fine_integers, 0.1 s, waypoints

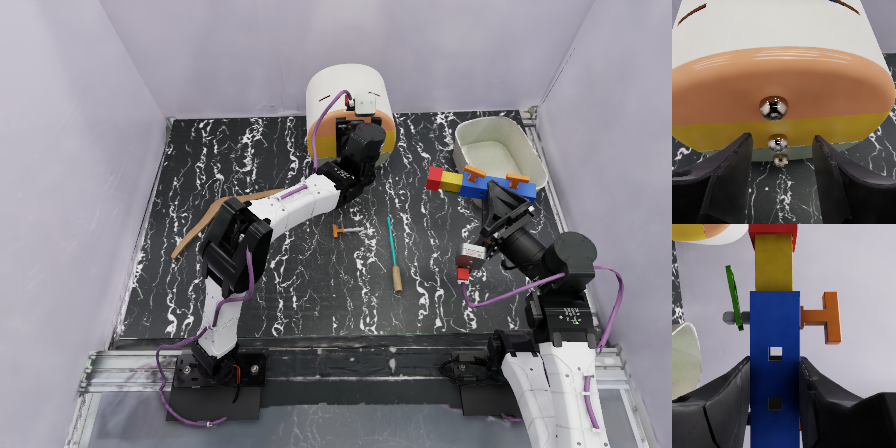R 244 -236 325, 82 58 -1, 1 0 100, 32. L 494 -5 216, 98 3 -22, 2 -100 -2, 46. Camera -178 25 951, 50 2 -86, 0 -100 -3
24422,-23584,32528,8655,16505,16461,3198,49389,-451,21551,-24331,-132,-19454,4594

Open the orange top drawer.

24406,-23529,32585,8645,16475,16450,0,51202,-119,21946,-24392,-40,-19447,4016
